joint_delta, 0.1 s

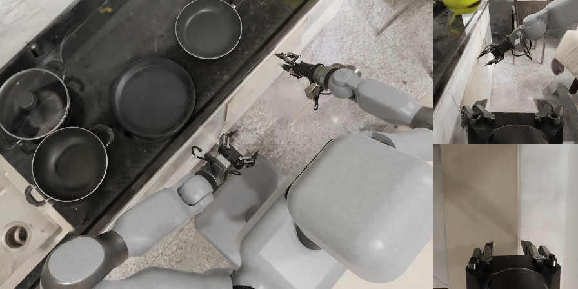R joints -115 39 50 105 -38 0 -5, 373 -480 252, 82 0 -58, 58 1 82, 50. L joints 131 61 -71 -132 -82 -5 -8, 240 -126 415, 0 -80 -60, -100 0 0, 88. Camera 171 96 1491, 12 -13 -98, -74 -67 0

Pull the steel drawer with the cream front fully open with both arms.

R508500490493498500505499
